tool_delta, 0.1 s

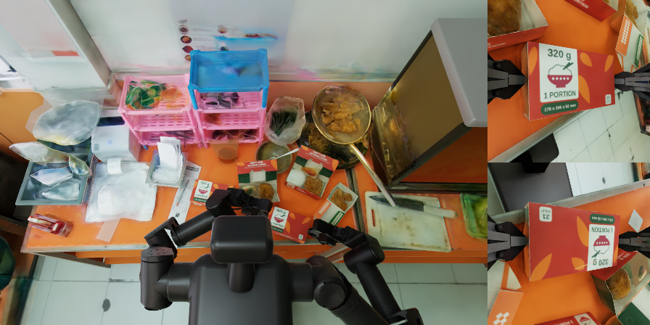R 294 1266 248, -51 83 24, 32 -8 94, 0. L 87 1266 322, 57 80 -17, -34 4 -94, 0. Camera 1300, 0 91 42, 100 0 0

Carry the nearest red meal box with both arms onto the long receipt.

R500500502500500500500 L501501504500500500500
